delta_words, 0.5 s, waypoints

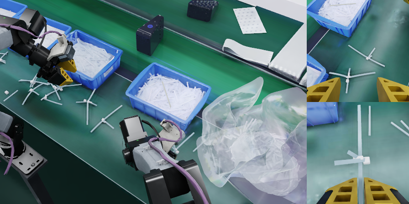R 44 865 517, 46 76 47, 74 -3 -67, 4. L -254 748 736, 73 68 -7, -10 0 -100, 40. Camera 932, 0 77 64, 100 0 0

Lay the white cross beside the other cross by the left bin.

R left 47 up 84 near 21 tipaway 2 ccw 26 close 4 L right 0 tipaway 0 open 1
